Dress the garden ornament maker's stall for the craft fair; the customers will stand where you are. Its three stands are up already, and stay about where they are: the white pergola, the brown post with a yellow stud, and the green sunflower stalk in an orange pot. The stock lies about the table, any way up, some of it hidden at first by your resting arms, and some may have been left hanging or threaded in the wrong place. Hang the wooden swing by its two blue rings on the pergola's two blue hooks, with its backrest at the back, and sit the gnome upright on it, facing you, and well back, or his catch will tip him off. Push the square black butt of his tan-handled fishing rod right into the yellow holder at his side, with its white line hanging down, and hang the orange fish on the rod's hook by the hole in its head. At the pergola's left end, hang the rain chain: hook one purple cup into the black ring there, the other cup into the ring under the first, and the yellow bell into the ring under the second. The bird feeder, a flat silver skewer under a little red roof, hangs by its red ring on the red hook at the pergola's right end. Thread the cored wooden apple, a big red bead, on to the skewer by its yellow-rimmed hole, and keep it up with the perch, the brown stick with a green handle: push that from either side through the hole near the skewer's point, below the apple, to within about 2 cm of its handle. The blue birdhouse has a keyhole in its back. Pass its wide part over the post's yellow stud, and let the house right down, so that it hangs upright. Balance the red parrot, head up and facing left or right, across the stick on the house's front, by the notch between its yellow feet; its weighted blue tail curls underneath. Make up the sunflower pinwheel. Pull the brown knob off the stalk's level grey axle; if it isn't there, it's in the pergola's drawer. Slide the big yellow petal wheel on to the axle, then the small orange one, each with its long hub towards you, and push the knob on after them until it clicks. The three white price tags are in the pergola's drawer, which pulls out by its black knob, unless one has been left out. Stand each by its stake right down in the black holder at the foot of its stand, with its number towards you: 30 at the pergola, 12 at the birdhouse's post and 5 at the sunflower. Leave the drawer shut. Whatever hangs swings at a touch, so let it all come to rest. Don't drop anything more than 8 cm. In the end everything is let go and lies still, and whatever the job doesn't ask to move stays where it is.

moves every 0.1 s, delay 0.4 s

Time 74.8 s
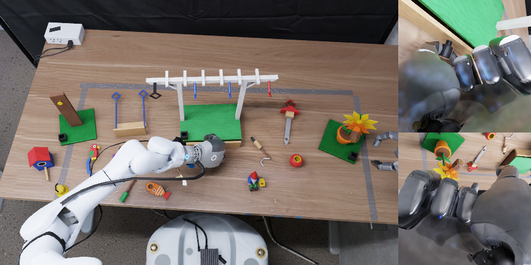C564 R619715335449585515465495406042e630664205 L512779362498577564600501502017e414709282

L501500472
L501500477
L501500479
L501500481
L500500484
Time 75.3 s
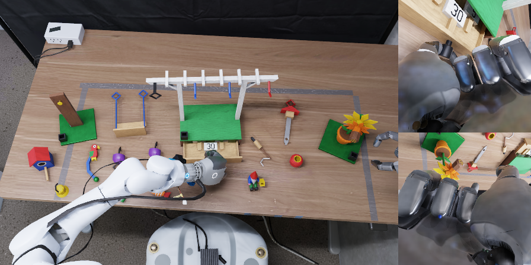C564 R619715335449585515465495406042e630664205 L513779348499576564600501502017e410711274

L500500487
L500500489
L500500492
L500500492
L500500492
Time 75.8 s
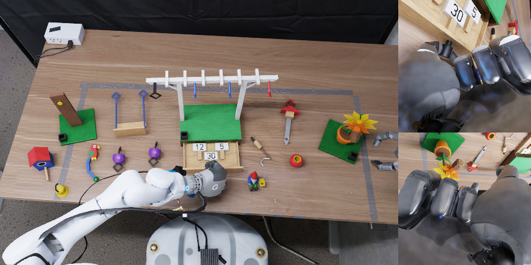C564 R619715335449585515465495406042e630664205 L513779340499576564600500502017e407711269

L500500491
L500500493
L500500496e496496500
Le496496501
hold
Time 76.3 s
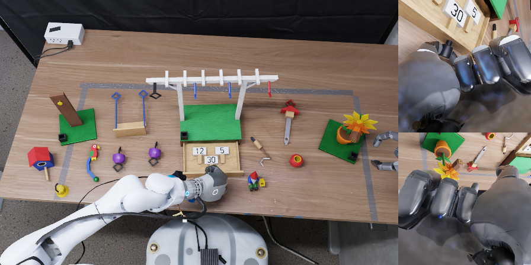C564 R619715335449585515465495406042e630664205 L513779337499577564600500502017e406710267

hold
hold
L499500499500501500525
L499500499500500500525
L500500500500500500518
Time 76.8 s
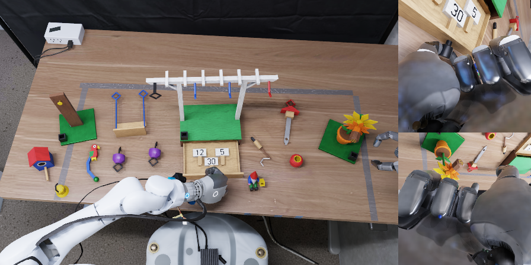C564 R619715335449585515465495406042e630664205 L513779336499577564600500502017e406710267

hold
hold
hold
hold
hold
hold
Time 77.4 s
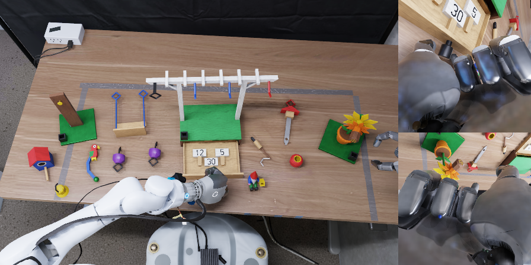C564 R619715335449585515465495406042e630664205 L513779336499577564600500502037e405709267

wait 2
L500483486
L501466471
L500469479497496497500
L496482495494491495500
L492492510492487494500
L494495512491486493500
L493498514491485493500
L493499514490485493500
L493500514490485493500
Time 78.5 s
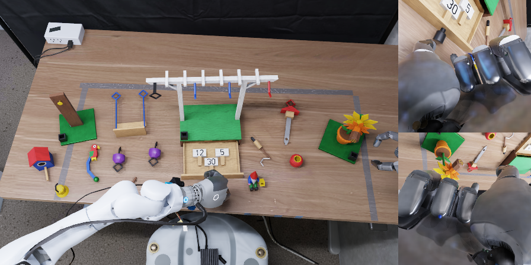C564 R619715335449585515465495406042e630664205 L513768329498581559599496510037e402708264

L493499515490485493500
L494499514490485492500
L494499515491485492500
L493499514490486493500
L493499513490486493500
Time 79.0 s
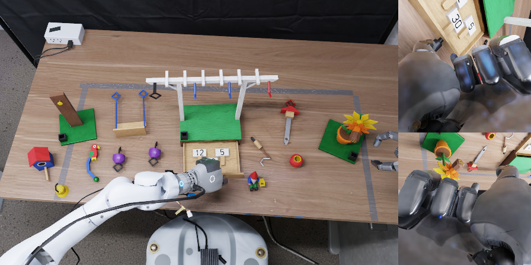C564 R619715335449585515465495406042e630664205 L510766336496591540592487538037e404710262

L493499515490485493500
L494499514490485493500
L494499513490485493500
L494499513490486492500
L494499513490486492500
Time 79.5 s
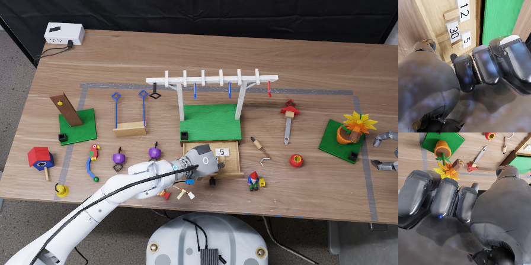C564 R619715335449585515465495406042e630664205 L508765343500597524579485560037e407713261

L493499514490485493500
L494499513490485493500
L495499513490486493500
L495500512490486492500
L495500511490485492500
